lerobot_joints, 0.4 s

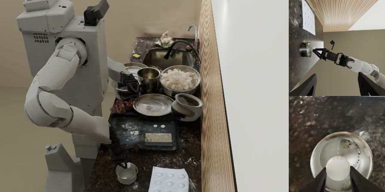R joints 20 -102 34 132 -107 -5 -34, 299 -393 88, 37 1 -93, -3 -100 -2, 34. L joints -28 43 -18 -129 112 32 8, 305 33 217, 35 -94 4, -1 4 100, 59. Camera 503 -1543 1299, -8 82 -56, 100 9 0
{"right_j1.pos": 19.7, "right_j2.pos": -102.0, "right_j3.pos": 34.2, "right_j4.pos": 131.9, "right_j5.pos": -107.2, "right_j6.pos": -4.8, "right_j7.pos": -34.0, "right_grip.pos": 38, "left_j1.pos": -27.6, "left_j2.pos": 43.2, "left_j3.pos": -18.2, "left_j4.pos": -128.8, "left_j5.pos": 112.2, "left_j6.pos": 31.7, "left_j7.pos": 8.2, "left_grip.pos": 65}

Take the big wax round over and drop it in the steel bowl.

{"right_j1.pos": 20.1, "right_j2.pos": -100.0, "right_j3.pos": 33.1, "right_j4.pos": 131.1, "right_j5.pos": -108.5, "right_j6.pos": -7.0, "right_j7.pos": -36.7, "right_grip.pos": 23, "left_j1.pos": -27.6, "left_j2.pos": 43.2, "left_j3.pos": -18.2, "left_j4.pos": -128.8, "left_j5.pos": 112.2, "left_j6.pos": 31.7, "left_j7.pos": 8.2, "left_grip.pos": 67}
